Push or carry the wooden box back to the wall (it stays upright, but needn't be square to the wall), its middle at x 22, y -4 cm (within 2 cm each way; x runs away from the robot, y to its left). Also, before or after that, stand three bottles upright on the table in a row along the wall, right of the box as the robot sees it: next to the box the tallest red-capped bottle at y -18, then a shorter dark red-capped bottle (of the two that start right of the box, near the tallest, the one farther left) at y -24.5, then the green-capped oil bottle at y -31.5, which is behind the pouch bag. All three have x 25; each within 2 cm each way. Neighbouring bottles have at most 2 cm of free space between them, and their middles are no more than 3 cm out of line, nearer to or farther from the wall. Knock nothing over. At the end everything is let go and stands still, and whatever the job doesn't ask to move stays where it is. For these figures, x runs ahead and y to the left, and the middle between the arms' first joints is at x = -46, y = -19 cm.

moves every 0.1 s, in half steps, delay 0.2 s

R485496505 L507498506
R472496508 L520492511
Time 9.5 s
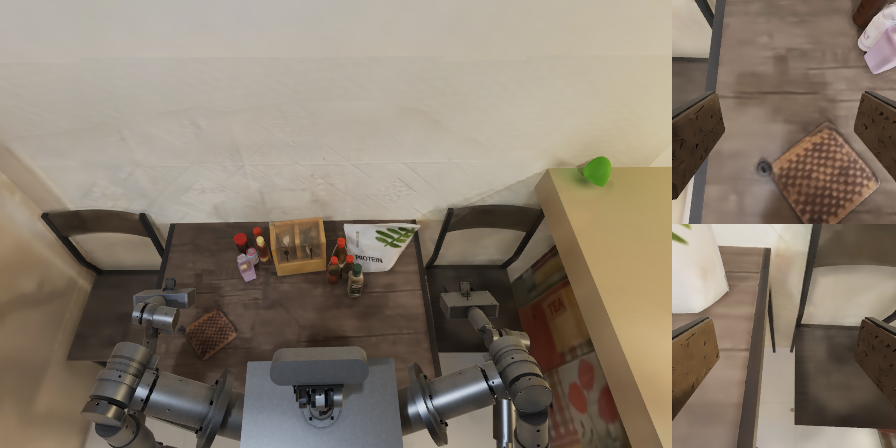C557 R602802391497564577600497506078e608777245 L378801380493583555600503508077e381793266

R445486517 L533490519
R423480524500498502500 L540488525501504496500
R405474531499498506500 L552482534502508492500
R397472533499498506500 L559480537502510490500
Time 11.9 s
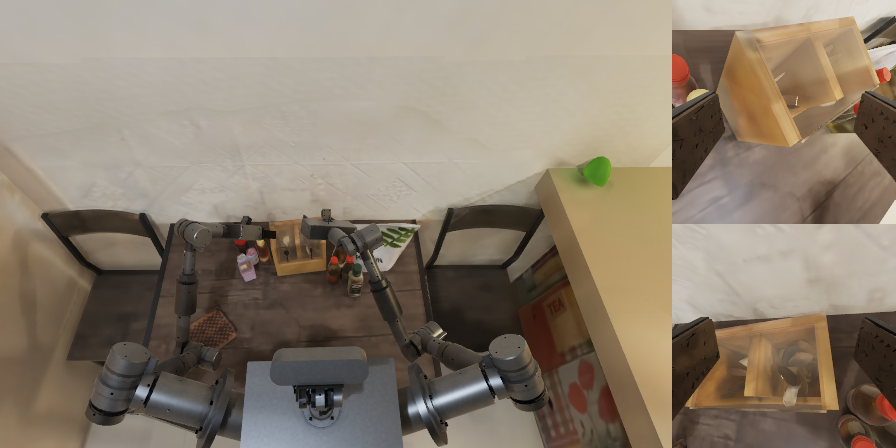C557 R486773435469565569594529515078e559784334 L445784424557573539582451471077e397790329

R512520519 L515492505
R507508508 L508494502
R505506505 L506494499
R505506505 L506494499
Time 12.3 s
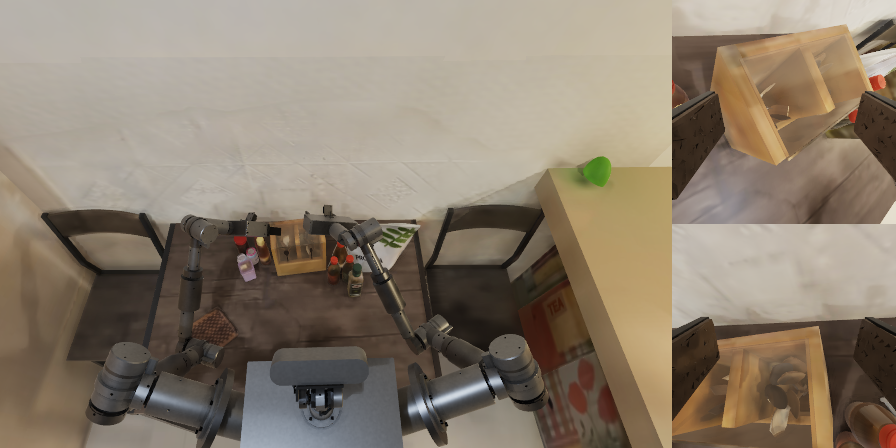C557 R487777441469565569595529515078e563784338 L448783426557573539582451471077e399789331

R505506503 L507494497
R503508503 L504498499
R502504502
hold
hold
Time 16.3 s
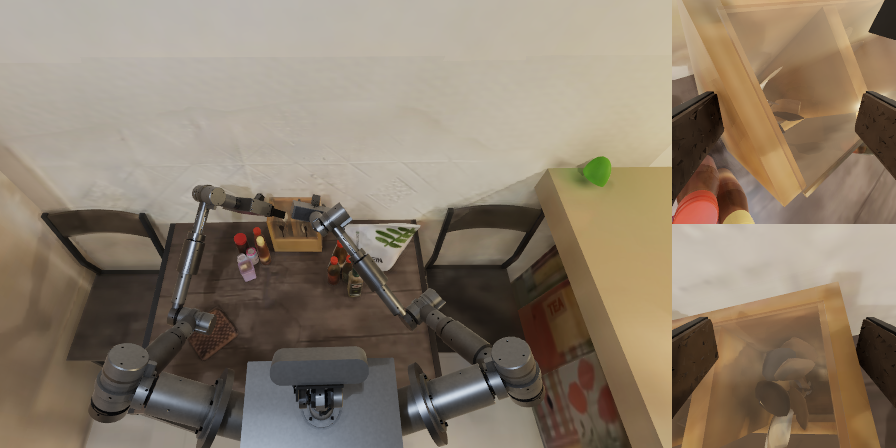C557 R479791462484566573597526497079e557772352 L448795453561574528578451460079e392777350

R466496515502494502500 L487496514
R467500509502494502500 L486500507502498498500
R477504503e485496493 L493504503
R484508499e488502487 L500508500
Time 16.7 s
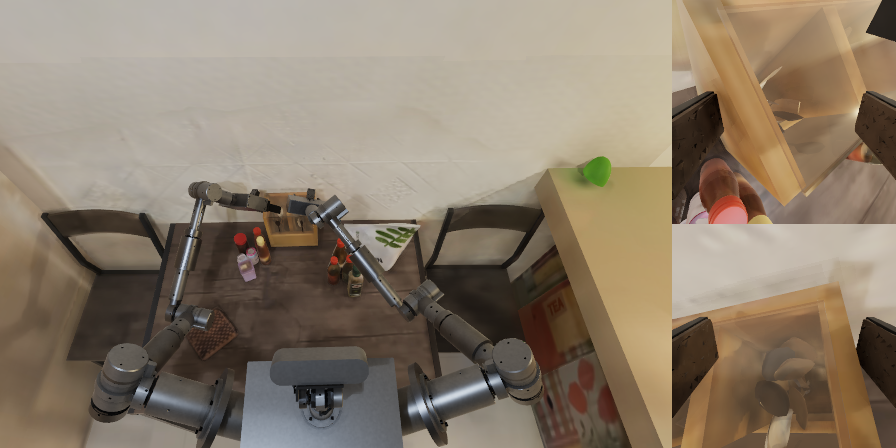C557 R474791467482567572597525500079e555767356 L444795457560574530579451463079e391776352

R486506497 L504502499
R490500498 L507498497
R491498496 L506498499
R491496496 L508498500
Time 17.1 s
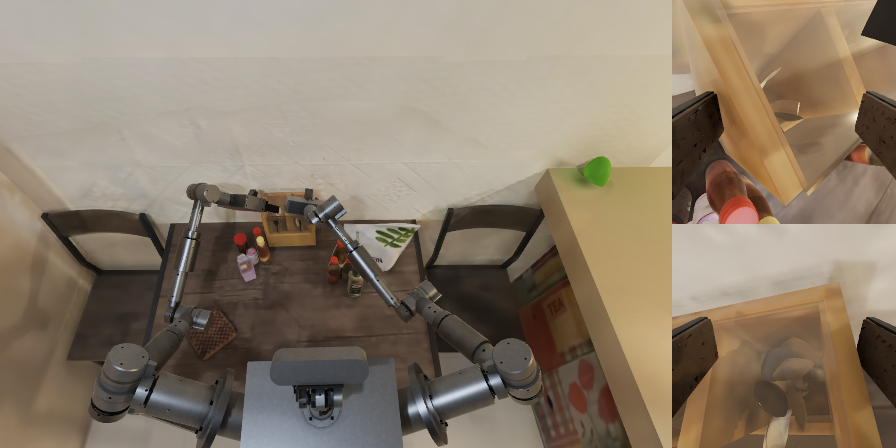C557 R472793468481566573597525502080e553766355 L442796458560573532579452463079e390776351

R490496498 L509498498
R491498496 L507496497
R491498496 L506496499
R490498498 L506496499
R503496497 L495496497
R517494498 L482494496
R523496499 L478496497
R526496502 L473496500
R515500499 L484498501
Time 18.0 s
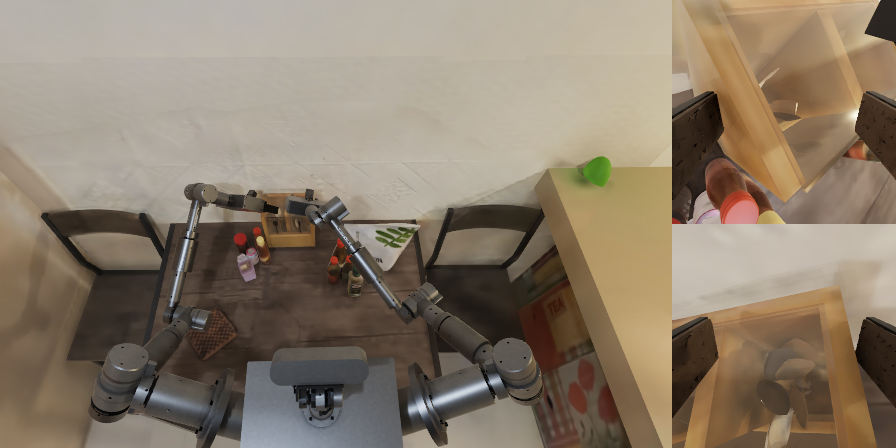C557 R472792467479566572596528503079e554768355 L442795457561573531578451462079e389776351

R504502501 L494500499
hold
hold
hold
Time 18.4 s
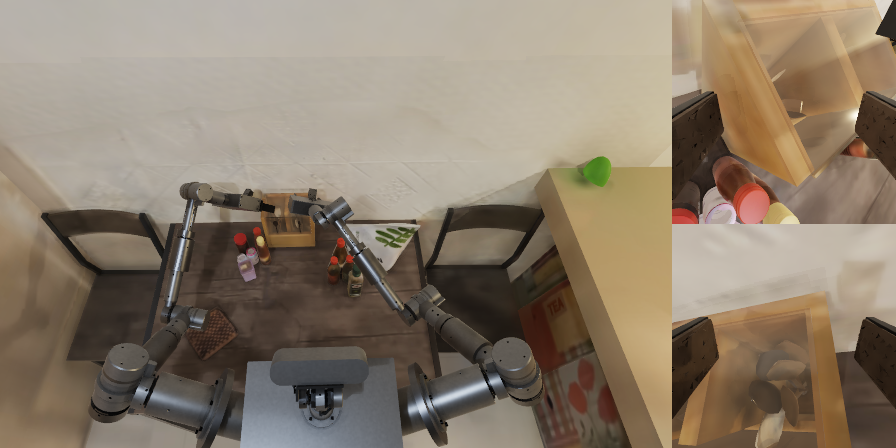C557 R475791467478565572596529503079e556769354 L439794457562572531578451461079e387776351

hold
R505482495 L495482497
R508466491 L489464494
R512460480 L467460485
R519458467 L443456478
R529478443498506500500 L419468458
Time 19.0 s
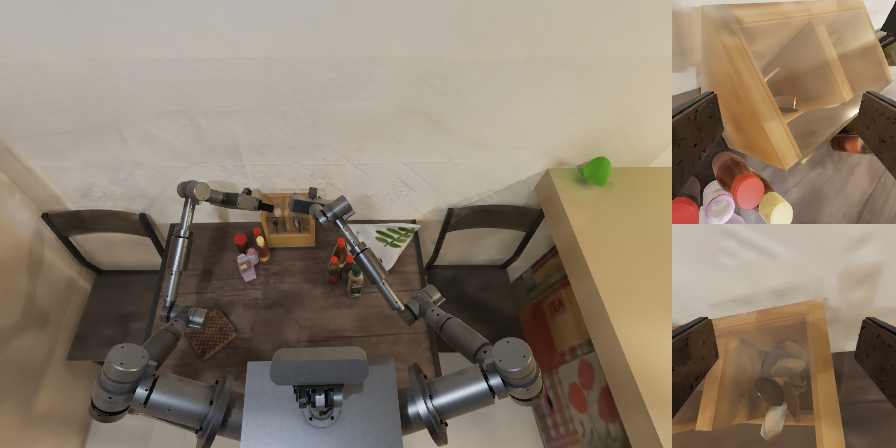C557 R476786465478565572596528504079e556770353 L437790455562572531577450461079e386776351

R535498422495514497500 L402484442502498500500
R534512417488528491491 L394500434505488513500
R534516419485540486491 L392508430507480524500
R528514426485540484486 L400514433512476531500
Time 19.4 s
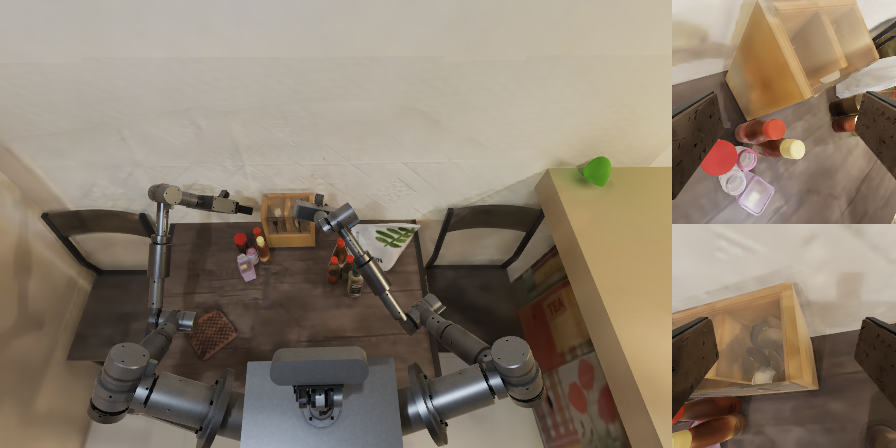C557 R482782455483567572596527498079e558774349 L423783447562572532578451461079e379777347

R527512434485540486487 L405514438515472536500
R532512435485542486491 L407514437514470538500
R536512436485542484494 L405514437514470538500
R542510439486538487500 L409512437510476531500
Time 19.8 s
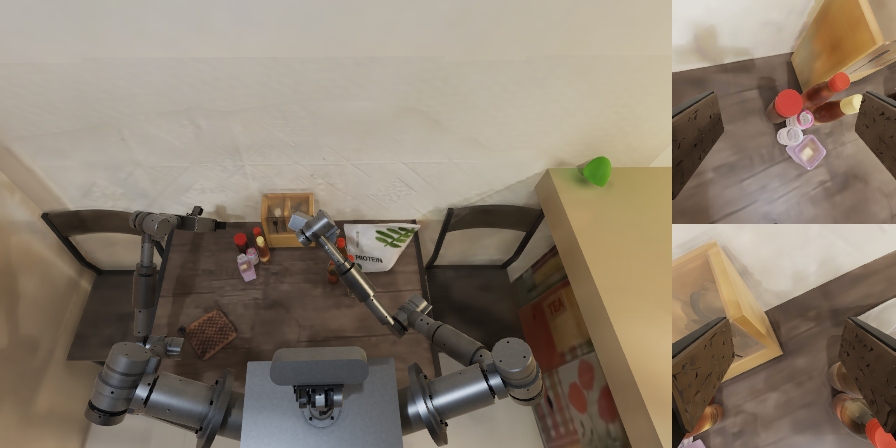C557 R491786437515576563591514461058e547770345 L397784432532580550594478475079e370786328

R546506440488534489500e492486510 L415512439507480524500
R536502455493520494500e506500510 L438510456505488513500
R525496471498506498500 L459508471
R514498485 L479502485
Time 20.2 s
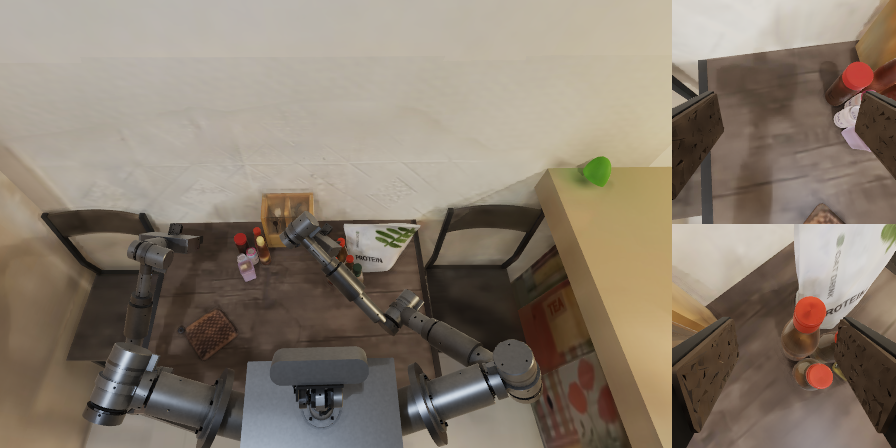C557 R499788423537580547578501437055e542765346 L379786419506580560600499491079e365790312

R503500497 L495502497
hold
hold
R505512507
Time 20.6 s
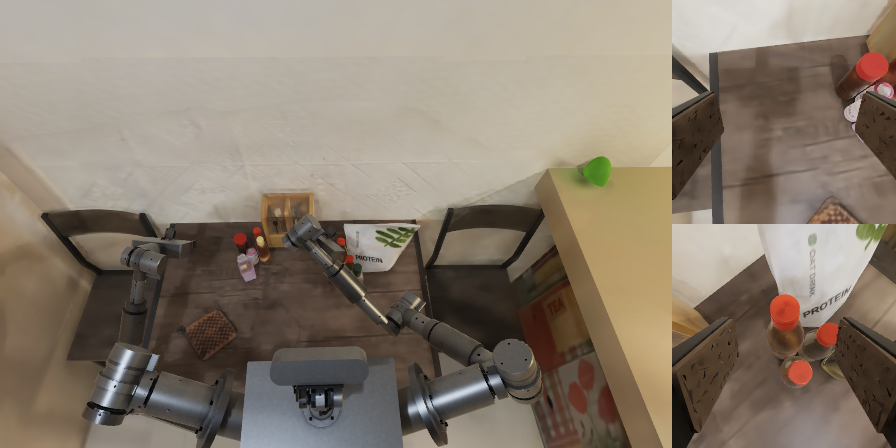C557 R502788420539580546576500435055e544767345 L375787417505580560600500492079e363791307

R510524512
R518538522498500500494
R524550530498500500494
R521544525
R517534518
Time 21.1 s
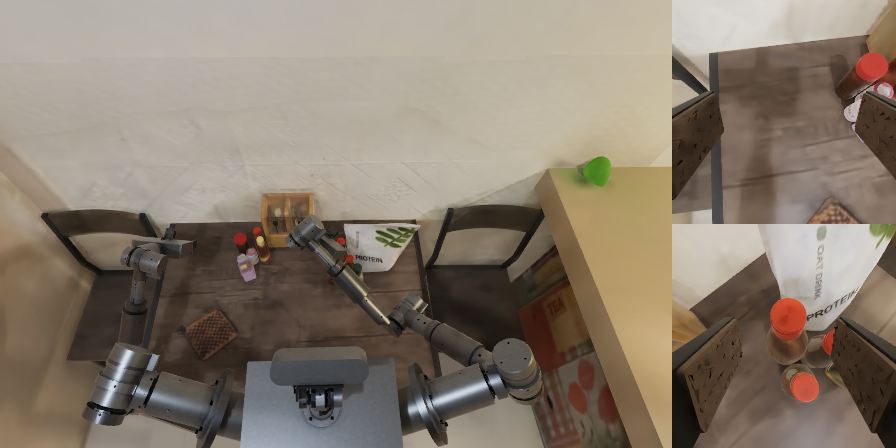C557 R504794424538580546577500436050e546769345 L375787417505580560600500492079e363791307

R514524513e520508511
R510518510e518506512
R507508508500500500460
R502502502500500500460
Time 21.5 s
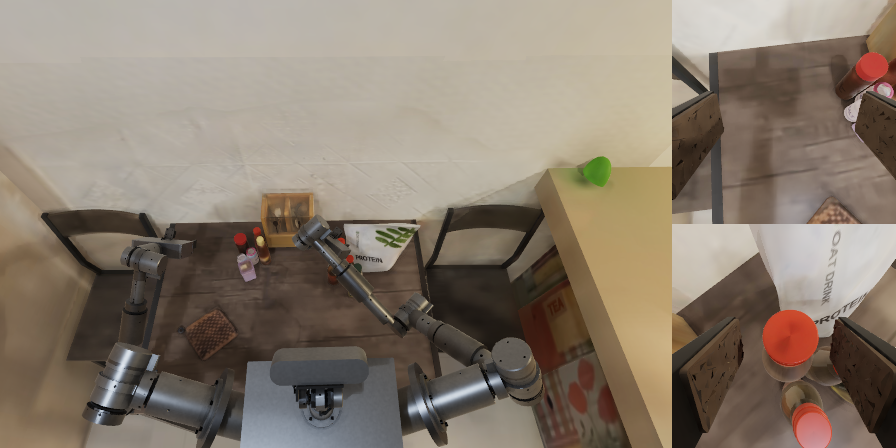C557 R507800428538580546577500436049e549771346 L375787417505580560600500492079e363791307

R500500500502500500471
R500500500502500500475
R500502500500500500475
R500500500500500500475
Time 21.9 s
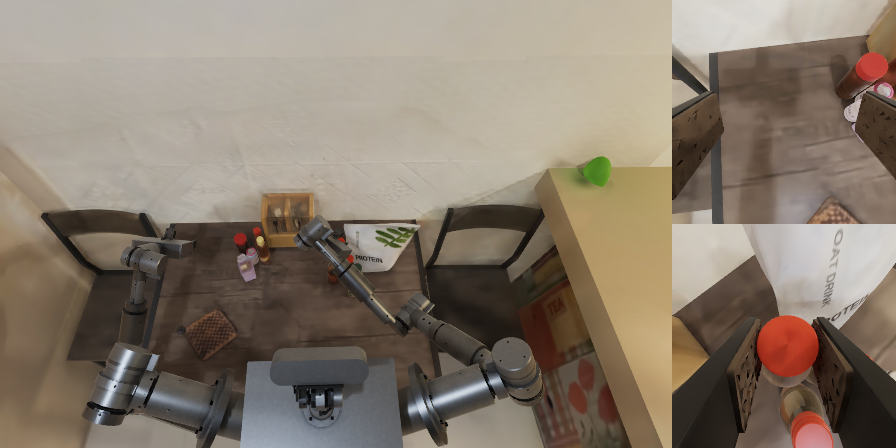C557 R508801428539580546577500436026e550771347 L375787417505580560600500492079e363791307

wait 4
R495488503
R492474507
R479474514
R465476521
R465482511
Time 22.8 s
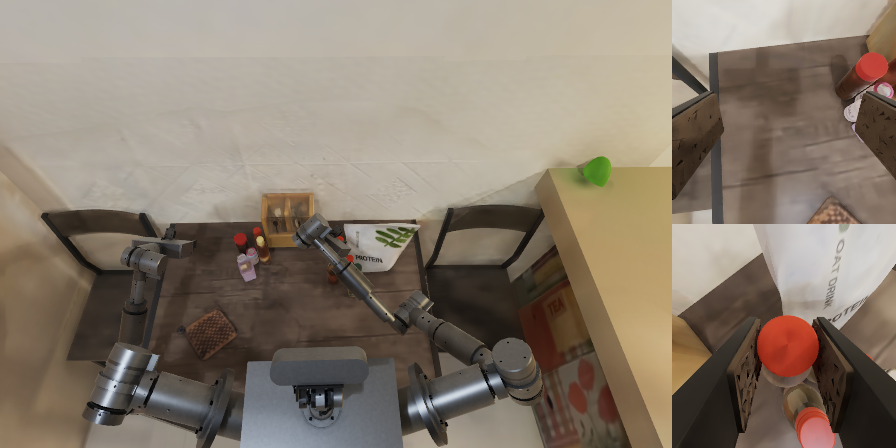C557 R507799429539580546577500436026e549769347 L375787417505580560600500492079e363791307

R471488500500496500490
R478494499500490500490e478498477
R483498502500488500490
R482498517500482500490
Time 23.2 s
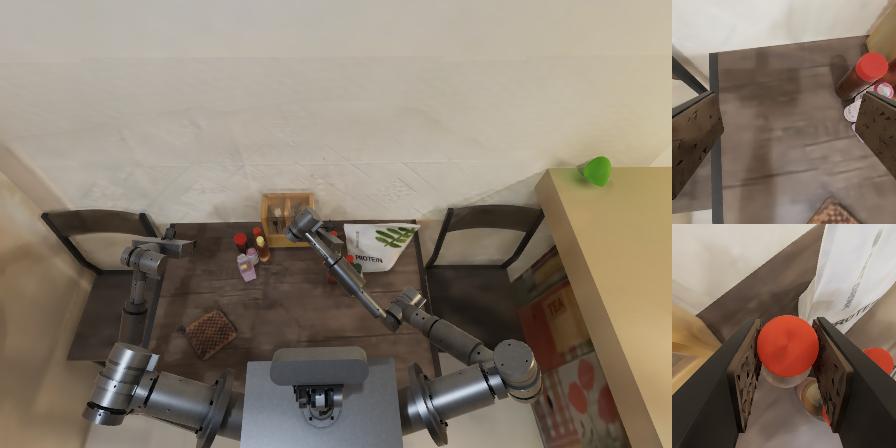C557 R501796432539580546577500436026e543764348 L375787417505580560600500492079e363791307

R478494528500476500490
R484488535500470500490
R492484539500468500490
R498478549500462500490e539512527
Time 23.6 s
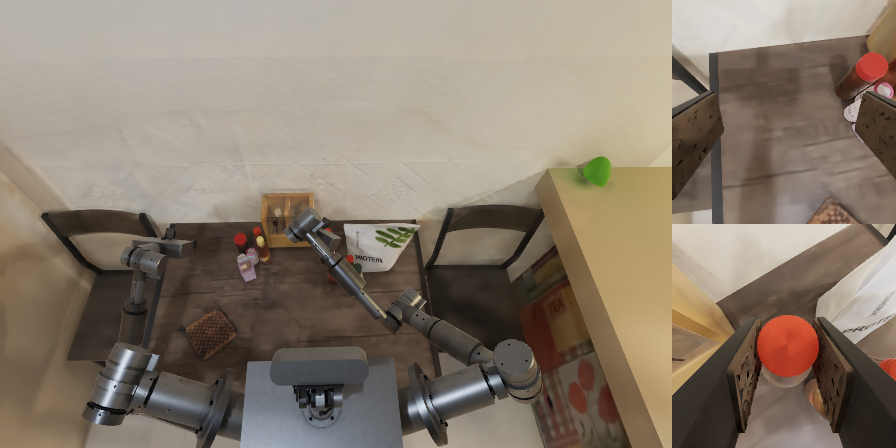C557 R496795435529580552587500451026e544765348 L375787417505580560600500492079e363791307

R502474556500456500490e547512531
R508478559500458500490
R506484559500458500490
R505494562502460500490
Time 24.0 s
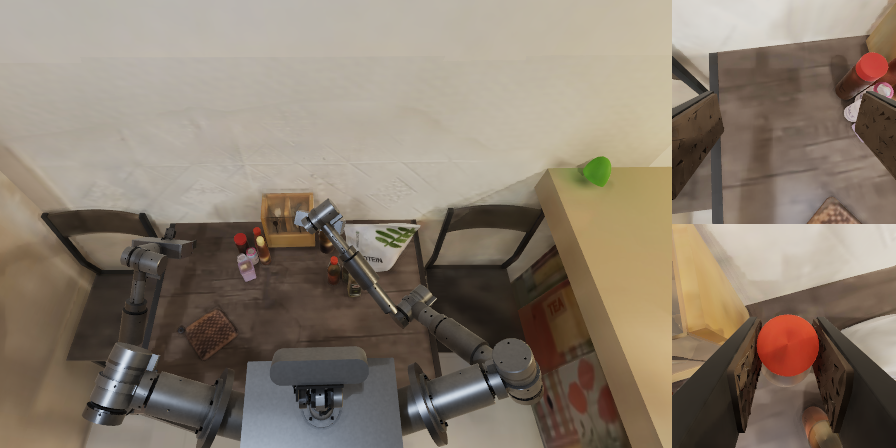C557 R495790446512580558598500480026e552767352 L375787417505580560600500492079e363791307

R504502564502460500490
R503518572500466500490
R500530584500474500490
R495536562500486500490
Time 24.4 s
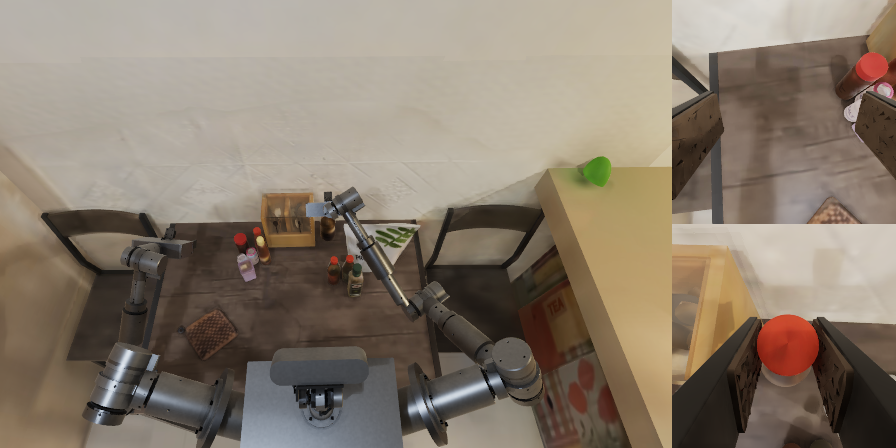C557 R494789458495580560600500509026e559768357 L375787417505580560600500492079e363791307

R492538535
R492532517e487496495
R493526505e486502489
R492522500
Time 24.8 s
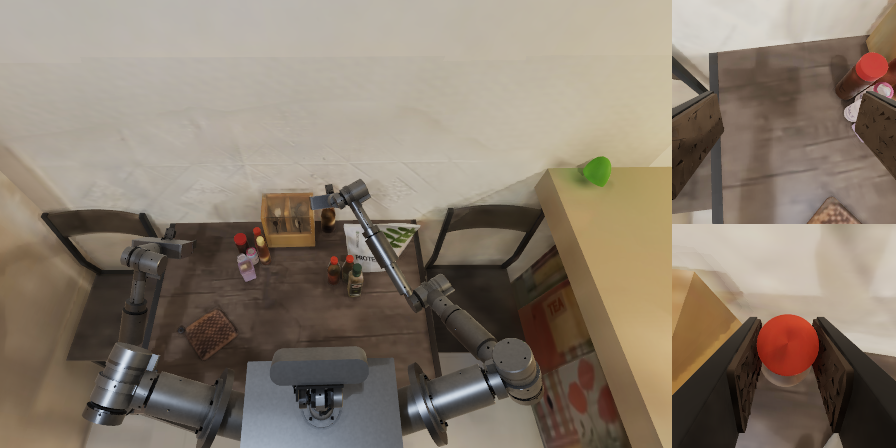C557 R494797471488580559598500520026e562765362 L375787417505580560600500492079e363791307

R496518499
R498508500
hold
hold
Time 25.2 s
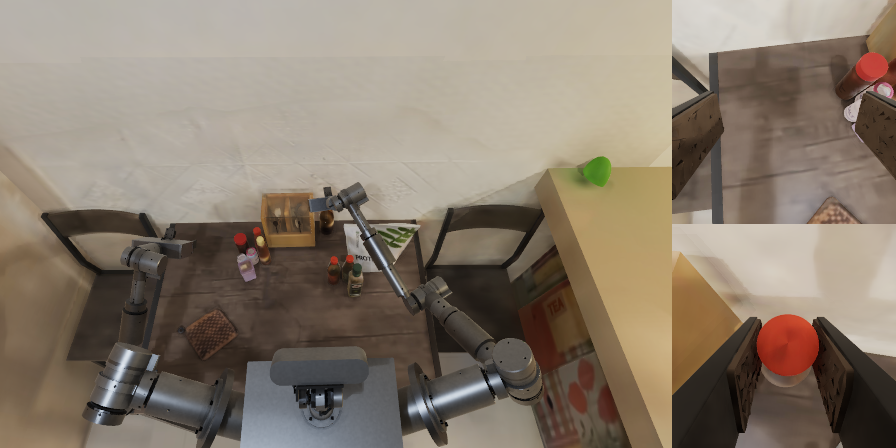C557 R493801472488580559598500520026e560765361 L375787417505580560600500492079e363791307

hold
R500500500500500500517
R500500500500500500517
R500500500500500500509
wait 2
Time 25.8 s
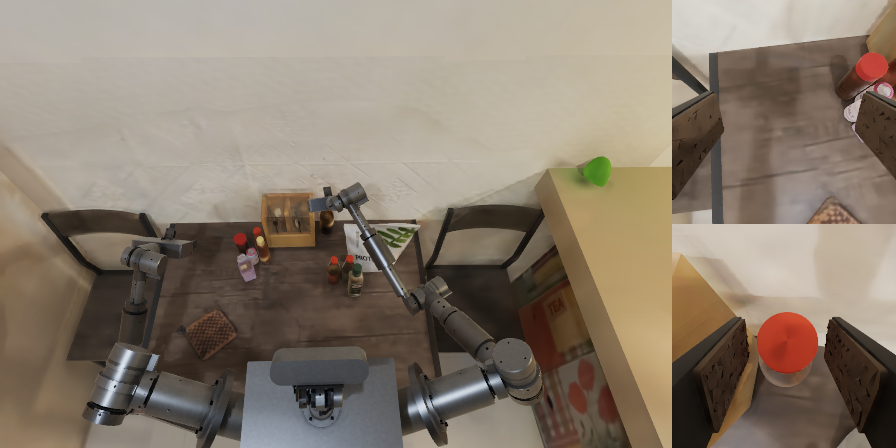C557 R493801472488580559598500520043e560765361 L375787417505580560600500492079e363791307

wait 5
R501482494
R503464488
R508452473
R513444460
R512448443
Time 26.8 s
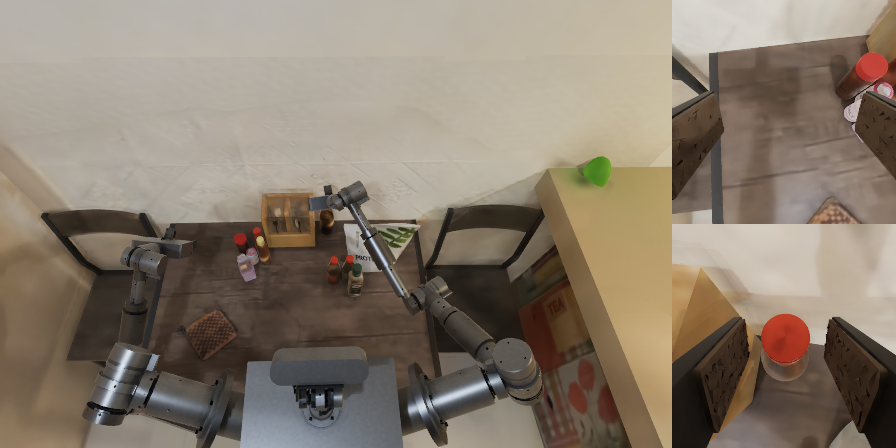C557 R493798471488580559598500520043e560765361 L375787417505580560600500492079e363791307

R511456429
R491480420496506499500
R469500416492512500500
R471512398486518499509
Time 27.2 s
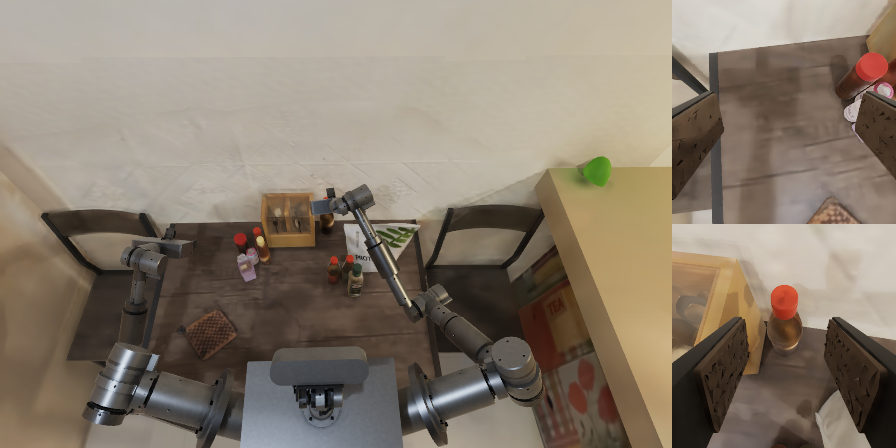C557 R496786457489580559598500519043e560770356 L375787417505580560600500492079e363791307

R482518384482524498509
R505526380482524498505
R528530381482524498500
R540530392486518499500
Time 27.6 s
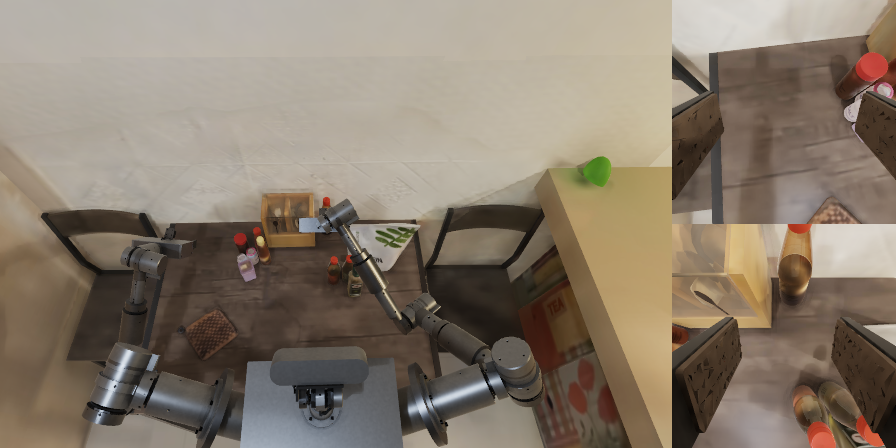C557 R492789434498586551600501503052e553773347 L375787417505580560600500492079e363791307

R541526406492512500500
R533520433496506499500e536534477
R522514456e538524496
R514508483
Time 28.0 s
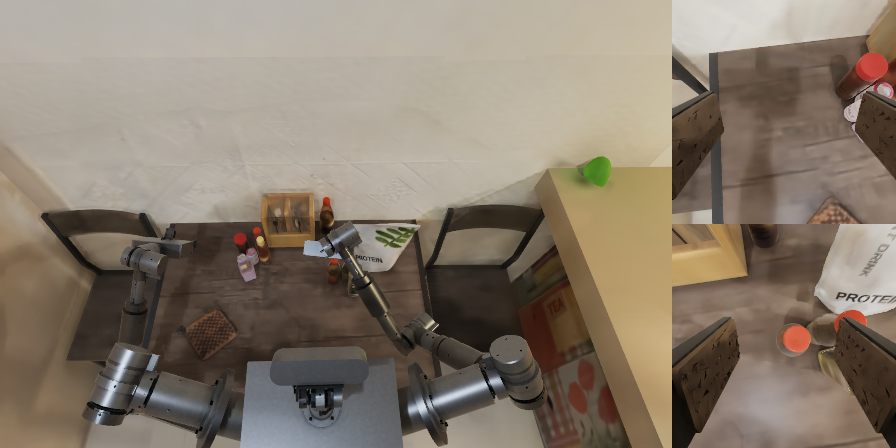C557 R499794414504590543600500491054e554779336 L375787417505580560600500492079e363791307

R505504497
hold
hold
R499514506
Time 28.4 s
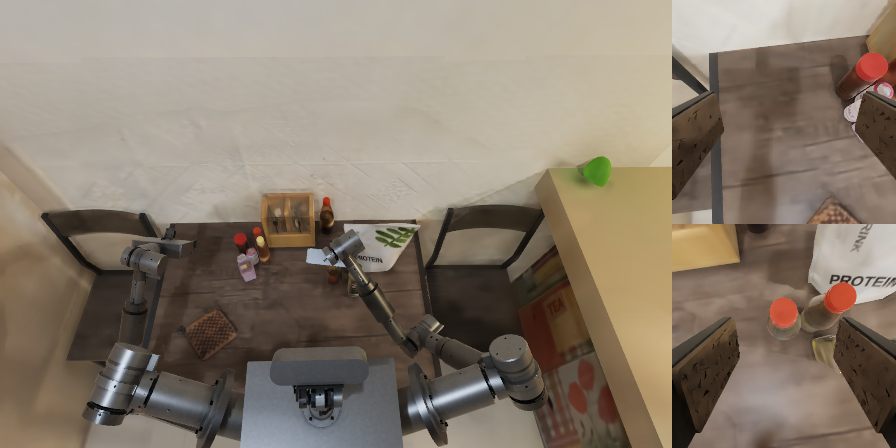C557 R502796408504590543600500491054e558782335 L375787417505580560600500492079e363791307

R499526512
R502544519500500500494
R503556525500500500494e530510511
R503550523500500500495e531508517
R504538519
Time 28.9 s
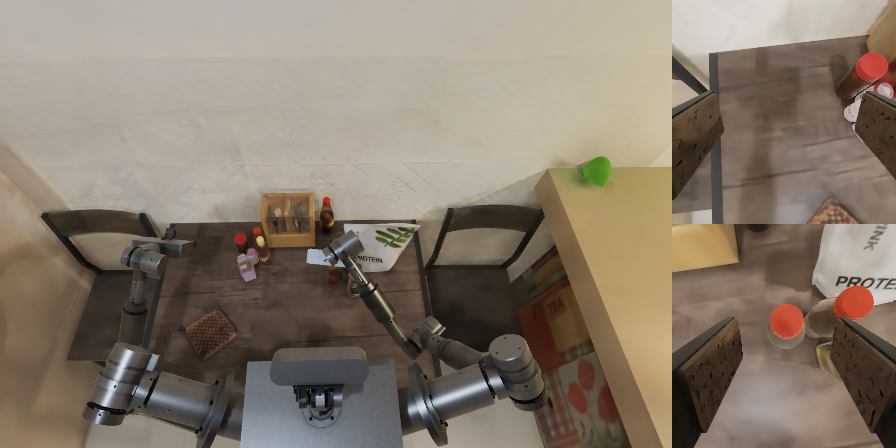C557 R501802411504590543600500491050e560784335 L375787417505580560600500492079e363791307

R501528513
R502520511
R501510504500500500460
R500502500500500500460e507500508
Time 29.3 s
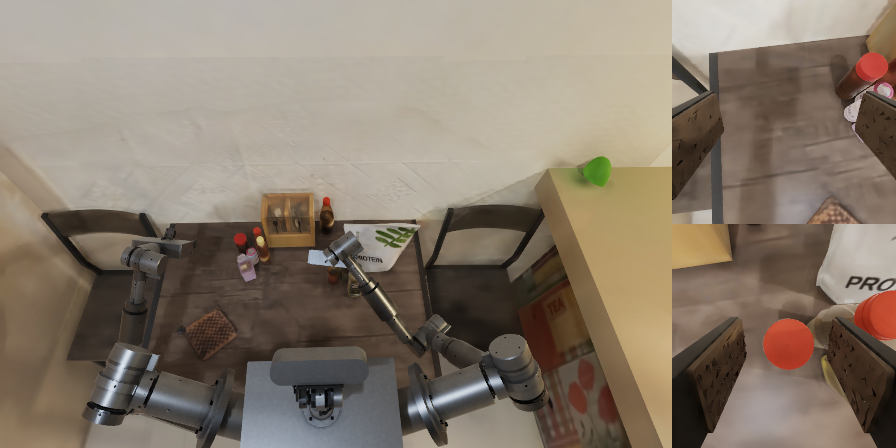C557 R501810415504590543600500491046e564785336 L375787417505580560600500492079e363791307

R500500500500500500475e506498510
R500500500500500500476
R500500500500500500476
R500500500500502500476
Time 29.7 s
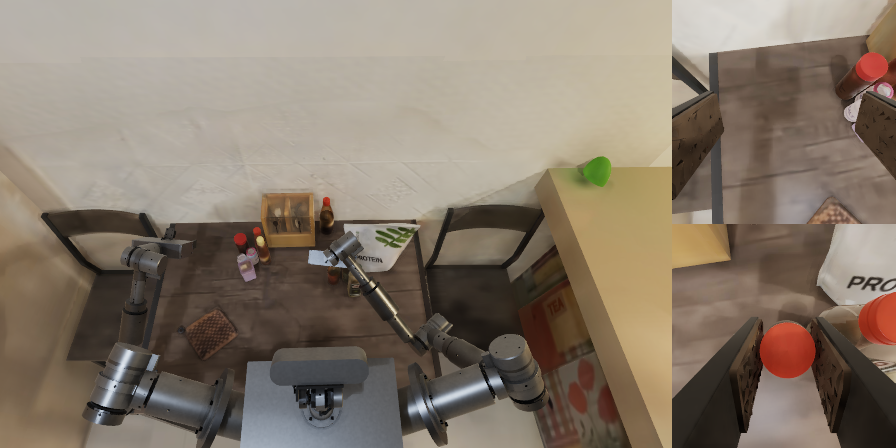C557 R502811416504590543600500491025e565785337 L375787417505580560600500492079e363791307

hold
hold
hold
hold
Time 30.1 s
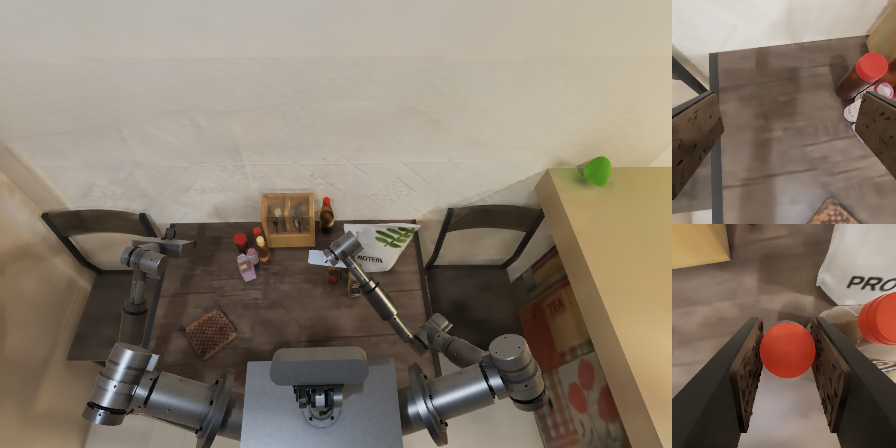C557 R502811416504590543600500491025e565785337 L375787417505580560600500492079e363791307

R497484503
R492468507
R476458526
R464452541
R470446563502498500490
R481444580502496500490
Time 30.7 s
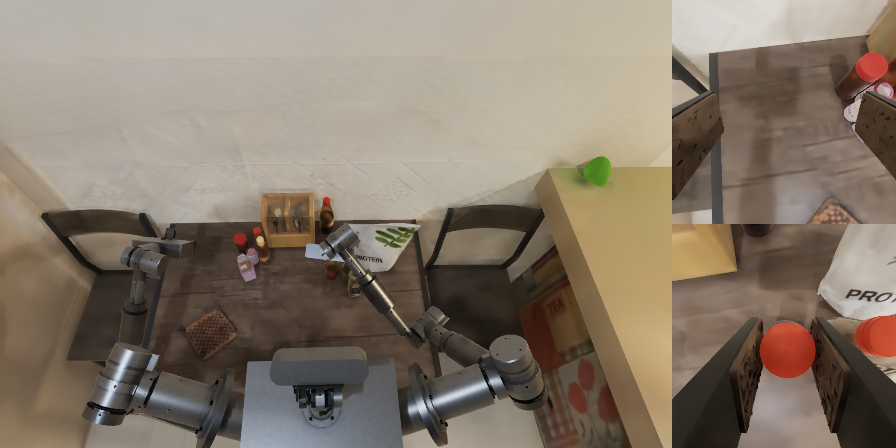C557 R499805419505590543599499490024e561780343 L375787417505580560600500492079e363791307

R490448592500492500490
R493450597500490500490
R506464587502490500490
R518480576502488500490
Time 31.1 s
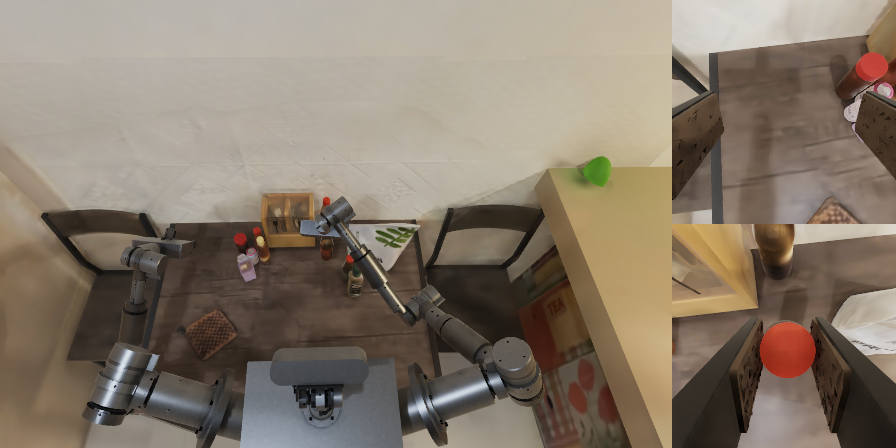C557 R495795436503590543600499495025e557769355 L375787417505580560600500492079e363791307

R544504571500488500490
R563520569500488500490
R568532566500490500490e535510510
R566540563500490500490e531508507
